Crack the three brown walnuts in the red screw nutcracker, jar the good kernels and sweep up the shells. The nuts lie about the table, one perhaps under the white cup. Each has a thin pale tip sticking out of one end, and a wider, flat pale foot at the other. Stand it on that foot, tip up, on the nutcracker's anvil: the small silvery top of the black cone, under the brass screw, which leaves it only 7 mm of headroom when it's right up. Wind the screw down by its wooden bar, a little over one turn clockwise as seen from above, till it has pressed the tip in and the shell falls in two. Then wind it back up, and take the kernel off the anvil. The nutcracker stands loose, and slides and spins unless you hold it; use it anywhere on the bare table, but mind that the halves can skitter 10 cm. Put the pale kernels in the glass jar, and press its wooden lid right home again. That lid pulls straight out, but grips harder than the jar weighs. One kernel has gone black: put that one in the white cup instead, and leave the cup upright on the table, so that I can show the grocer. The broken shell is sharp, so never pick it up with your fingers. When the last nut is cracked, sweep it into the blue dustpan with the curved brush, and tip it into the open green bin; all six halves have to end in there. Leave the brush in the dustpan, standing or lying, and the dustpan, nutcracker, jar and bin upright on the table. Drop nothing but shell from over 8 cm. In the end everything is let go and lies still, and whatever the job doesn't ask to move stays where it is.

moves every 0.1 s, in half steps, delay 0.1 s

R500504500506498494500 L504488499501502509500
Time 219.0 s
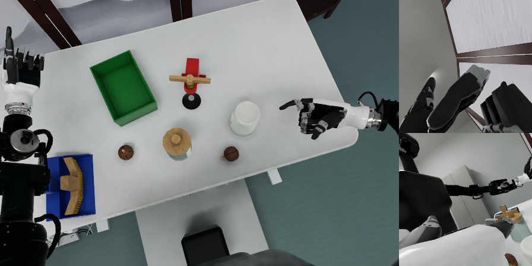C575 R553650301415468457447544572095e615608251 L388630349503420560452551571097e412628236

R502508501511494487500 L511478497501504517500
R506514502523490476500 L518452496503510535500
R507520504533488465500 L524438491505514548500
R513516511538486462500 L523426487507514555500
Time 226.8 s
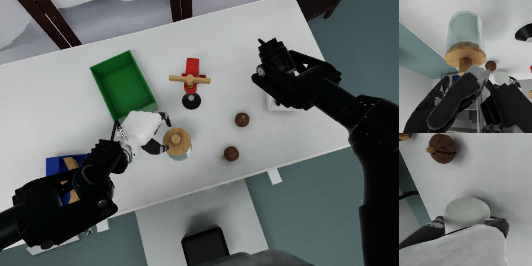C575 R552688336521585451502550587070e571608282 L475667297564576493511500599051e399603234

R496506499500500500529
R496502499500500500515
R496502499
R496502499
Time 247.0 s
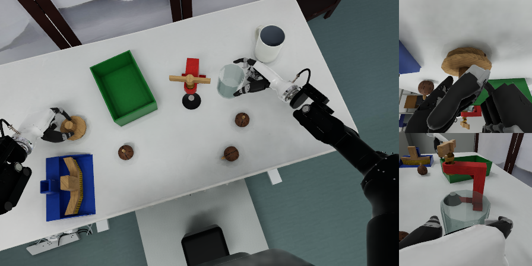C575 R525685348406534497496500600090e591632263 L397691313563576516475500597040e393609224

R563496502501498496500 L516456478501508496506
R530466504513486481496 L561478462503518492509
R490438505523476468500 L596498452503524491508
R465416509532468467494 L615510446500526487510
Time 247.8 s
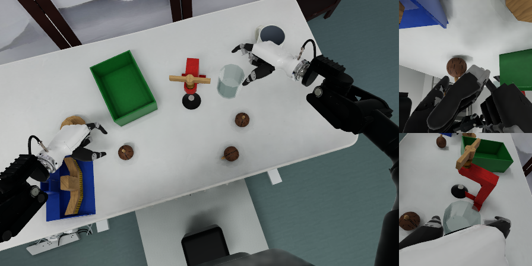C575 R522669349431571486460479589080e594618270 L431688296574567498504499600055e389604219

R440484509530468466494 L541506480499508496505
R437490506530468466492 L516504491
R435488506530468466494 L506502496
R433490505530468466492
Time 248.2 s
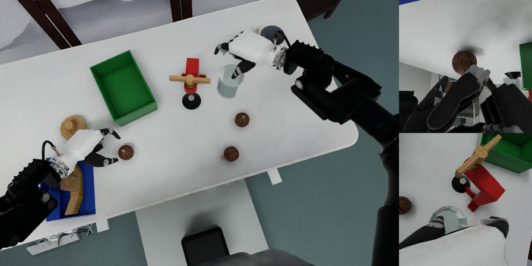C575 R512668350453588489437475574069e587613276 L436688294576565495507499600056e389605219

R433490505530466466494
R437492504530466466494
R439490505530468466500
R444492504529468465500
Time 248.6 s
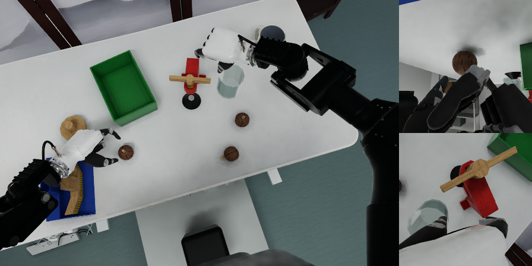C575 R501668351480598502416482551059e576608281 L436689294576565495507499600057e389605219

R447492501528466467500
R455492502527472471500
R462494500523476476500
R473494499514484484500
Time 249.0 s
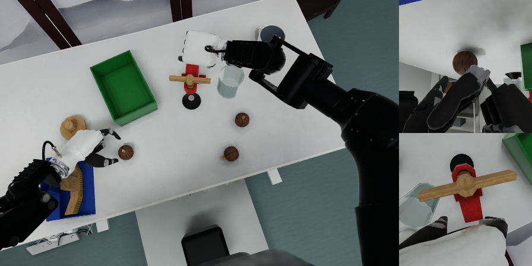C575 R493667352501598520404495529058e565604283 L436689294576565495507499600057e389605219

R481496500508490490500
R492500499504496495500
hold
hold
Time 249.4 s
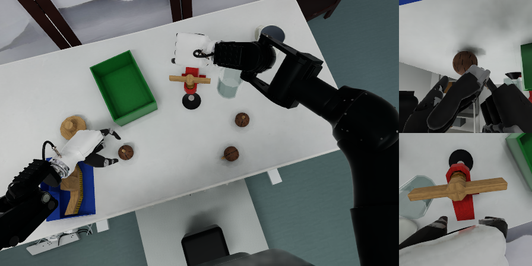C575 R489667352506597525403500523058e561603284 L436689294576565495507500600057e389605219

hold
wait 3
R503518505 L507514498
R504534508 L516530497
R503542505 L518538496
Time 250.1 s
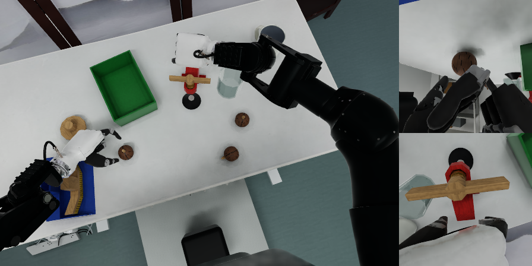C575 R490668353506596526403500523058e561604283 L436690294575565495507499600057e389606219

R501540504 L518538496
R499530504 L514528496
R498520499 L509518497
R498510499500498500461 L503510499500500500465
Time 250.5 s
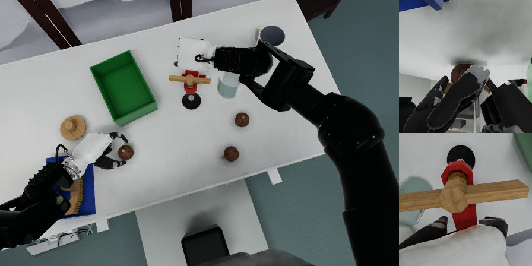C575 R490675354506597525403500523058e557608283 L440696293576565495507499600057e391610222

R500504500500498500461 L501506498500500500465
R500502500500500500486 L501502498500500500486
R501502498500500500486 L500502500500500500487
R501502498500500500485 L500502500500500500487
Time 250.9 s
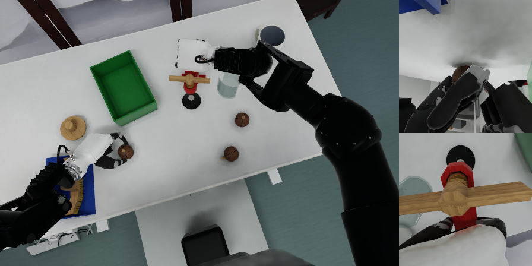C575 R490675354506596526403500523036e557608283 L440696293575566495508499600042e391611222

L500502500500500500487
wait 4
L501478498
L503456499
L547460511
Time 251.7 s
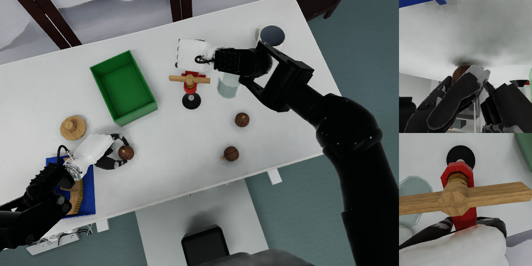C575 R490676354506596526403500523036e557608283 L441693292575565494508500600042e392610223

L592480520502502501490
L629492518501508498490
L633494519501506498490
L635496520501506496490
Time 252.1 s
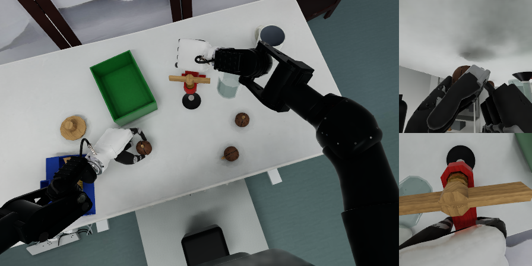C575 R490676354506596526403500523036e557608283 L457692296575566494508500600042e396610228

L635496518503508497490
L633496519503506499490
L635496518
L618500514501506498490
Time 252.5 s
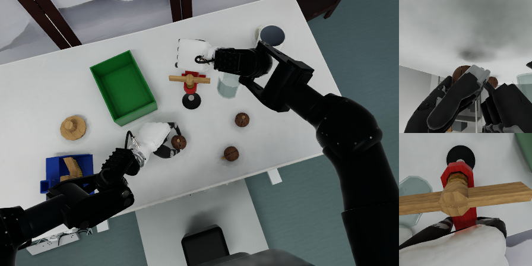C575 R490676354506596526403500523036e557608283 L483692300575566493510499599042e409615239

L600506510501506498490
L552516507
L523524501
L502518501500500500525
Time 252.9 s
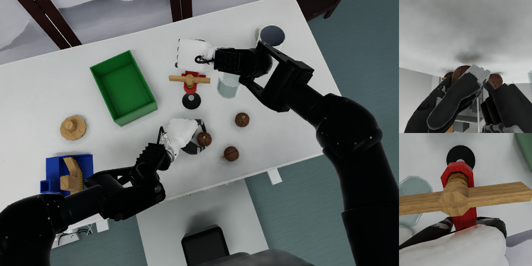C575 R490676354506596526403500523036e557608283 L498695302575565491513499599042e421620245

L503506499500500500525
L500500500500500500515
L500498500500500500505
hold
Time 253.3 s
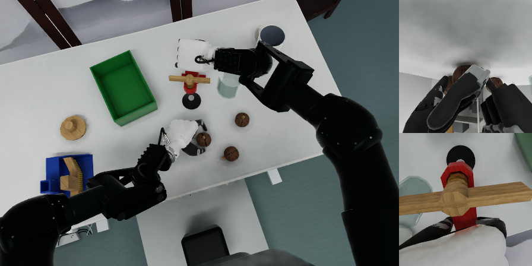C575 R490676354506596526403500523036e557608283 L499696302575565491513499599056e421620245

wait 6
L491482501
L482466502
L453448503503508503500
L429440497504516508500
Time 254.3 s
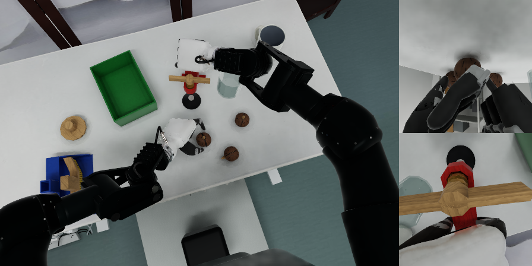C575 R490676354506596526403500523036e557608283 L496692301575565490514499599057e418617244

R498474499 L394442496508526513500
R498450499 L375448490511536518500
R484418478501484503490 L365450488510536520500
R471392461504470506490 L367446489511536518500
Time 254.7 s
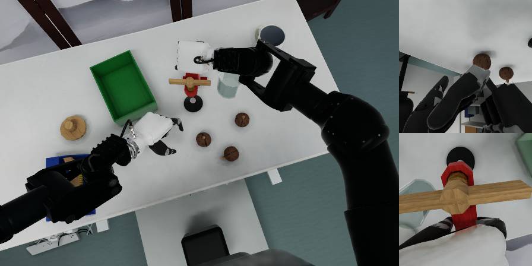C575 R490673350507597523402503519036e559605283 L476681298564573476537497593057e405603238

R459402440504462506490 L365446488513536519496
R454420430506460506490e519442500 L364448490513536519500
R447448413504458506490e509454499 L380454492509532518500
R443462407504458506490 L397458493508526515500
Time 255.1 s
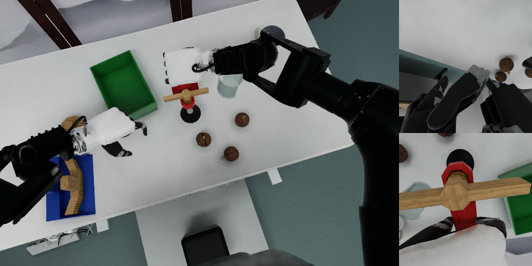C575 R483661334500597524400502491036e564596284 L450671293545582466563498578057e396592229

R439476404504458506490 L432470496507518511500
R444488403503458503490 L456482500504510506500
R444512409503458505490 L481492500501506503500
R447536419503458505490e451508501 L491498501
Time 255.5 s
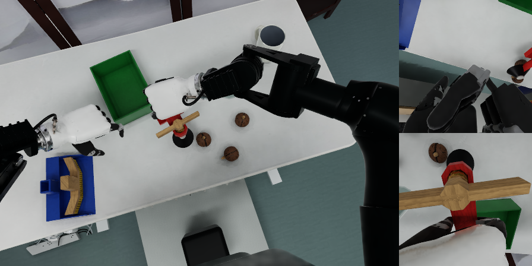C575 R472661311490597524410501457036e561594284 L437666292535586464572500569057e394588226

R462556439501466503490e448516499
R461552459503474505490
R472538484502488507490
R487530496
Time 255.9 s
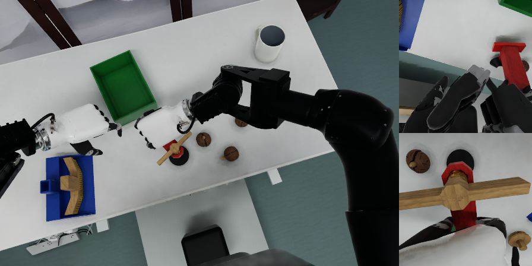C575 R467673301486597521420502440036e555598284 L437666292535586464572500569057e394588226

R490510505
R491506501
R494504500500500500528e488492498
R500500500500500500528
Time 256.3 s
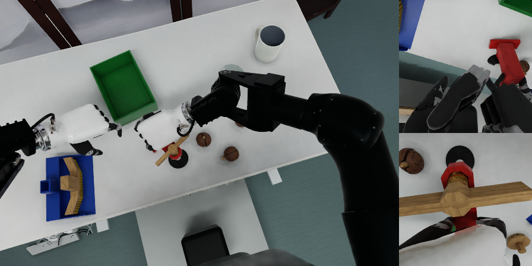C575 R467676302485597521419500441039e553601283 L437666292535586464573500569057e394588226

R500500500500500500517
R496490507501502503505
R495490509
R495490509
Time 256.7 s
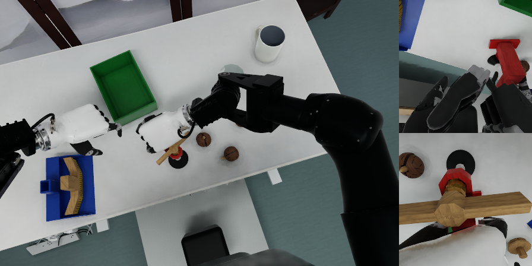C575 R467677300486597520420501440054e553599283 L437666292535586464573500569057e394588226

R495490509
R495472509
R493456508
R496438511499504504500
R501428515497506503500
R529450546487524508505
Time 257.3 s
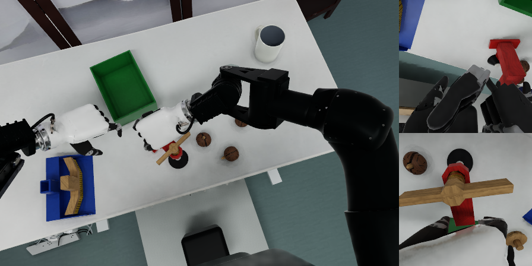C575 R467669301485597519419499441054e555596283 L437666292535586464573500569057e394588226

R554478573475540511505
R567502577470548509500
R560506567469550511500
R551514538468548513500 L516500508
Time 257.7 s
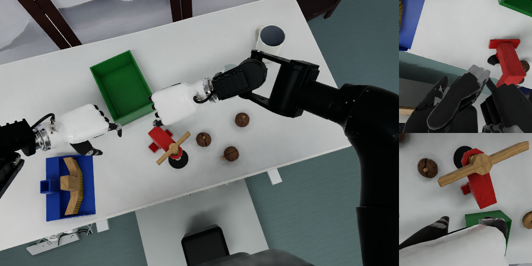C575 R477665313481598503406483471056e565597283 L437666292535586464573500569057e395588227

R544518521468548513500 L532500517
R536522499466548512500 L571498534
R532526494467548510500 L597498550
R531528489467546510500 L600510548
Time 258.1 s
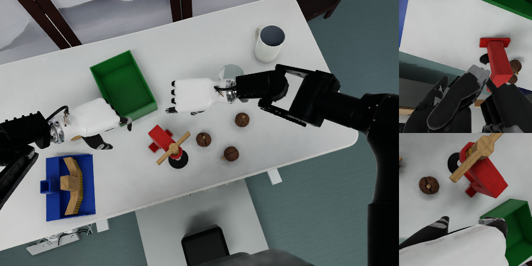C575 R484670314472595488404473510056e576602281 L449666299535587464572500570057e399590232

R531526489467548510500 L588520540
R532526487467548510500 L561524525
R532526487469546511500 L538524513
R532528487469546511500 L515514505
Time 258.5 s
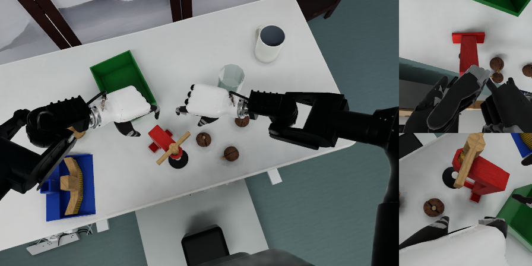C575 R489675312460589478414472544056e584605279 L461669305534587464573500569057e407592240

R530528487466546512500 L508506501
R528528486466548512500
R530528487467548510500
R528528484467546510500
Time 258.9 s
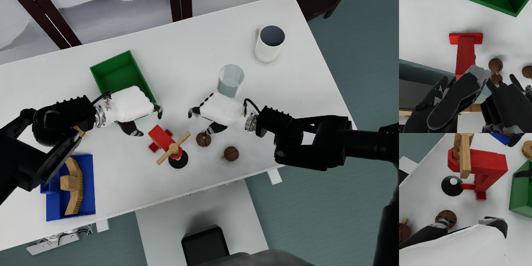C575 R495681308443578474441483579056e591611274 L462670305534587464573500569057e408593241

R528528486469546511500
R523524487472540509505
R520522490476534509505
R514514496485524506500
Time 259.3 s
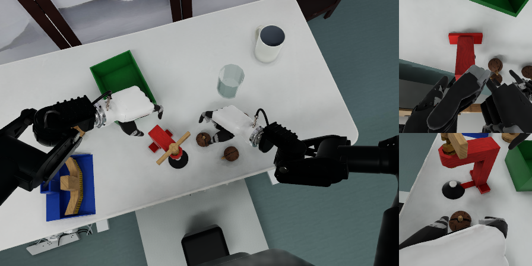C575 R500686306430568478467497595058e593616271 L462670306535587464573500569057e408593241

R509510497491514503500
R502500501495506503500e508512490
R501498504e505510491
R504504501
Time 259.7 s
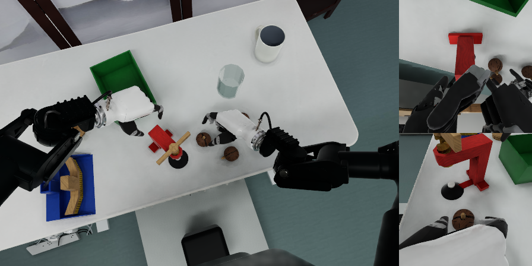C575 R501687305428566479473501596058e594618270 L462670306535587464573500569057e408594241

R503500503
R503498505
R503498505
R501498504
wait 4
L504514493
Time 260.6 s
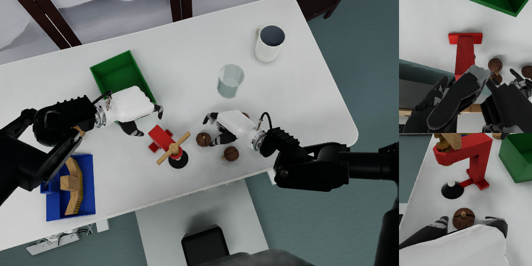C575 R501687305428566479473501596058e595619269 L462670306535587464573500569056e408594241

L511528487
L515534482
L513534481
L509524486
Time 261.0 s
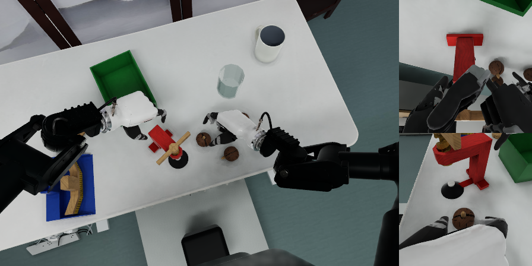C575 R501687305428566479473501596058e595619269 L464675304535587464572499569056e408596241

L506516489
L504508495500500500461
L501504496500500500461
L501502498500500500486
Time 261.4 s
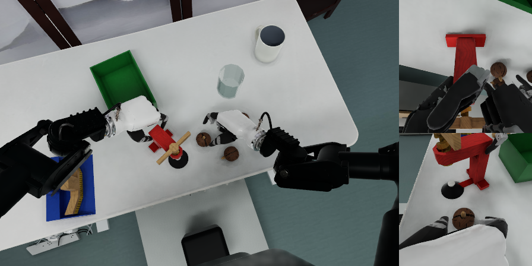C575 R501687305428566479473501596058e595619269 L465678302535587464572499569036e408597241

L501502498500500500486
L501502498499500502486
hold
hold
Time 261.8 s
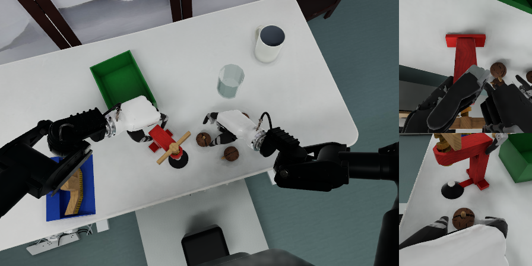C575 R501687305428566479473501596058e595619269 L465677302535587464572500569036e408596241

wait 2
L499476496
L497450495500498500490
L481436481503474499490
L466434470504452499490
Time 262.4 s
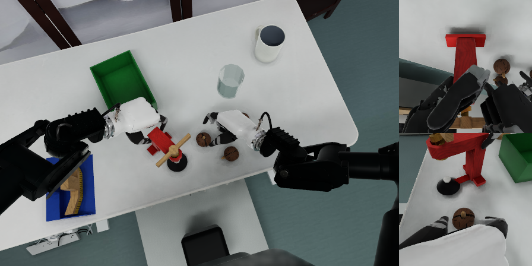C575 R501687305428566479473501596058e595619269 L464672300537587467566501575036e405593238

L461484459503456499490
L468528468505464497490
L484544480501480498490
L497536489
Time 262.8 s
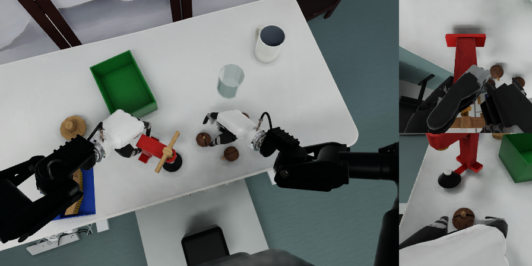C575 R501687305428566479473501596058e595619269 L458674293543587477546500589036e397590230

L504516506
L503508505
hold
hold
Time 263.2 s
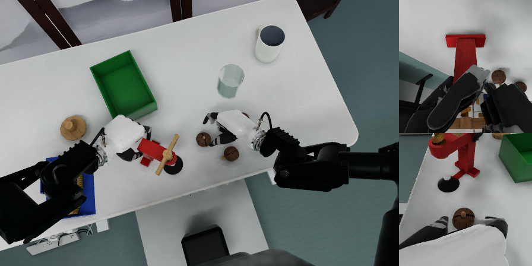C575 R501687305428566479473501596058e594619269 L458678293544587478545500590036e397593230

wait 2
R495518496
R492536491501500503500
R485542487
R484540486
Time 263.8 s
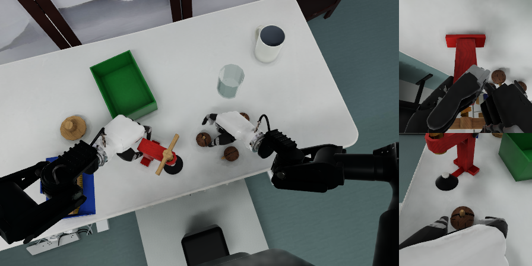C575 R500693305427566480474500596058e593622268 L458678293544587478545500590036e397593230

R484524490e492532487
R490516492e499528485
R499516491498500499465
R500508494498500499465
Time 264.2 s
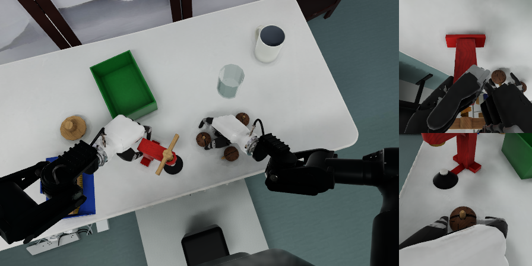C575 R498696304427566480473500596044e591627267 L458678293544587478545500590036e397593230

R499500497500500500486
R499500497500500500487
R499500497500500500487
R499500497499498502487
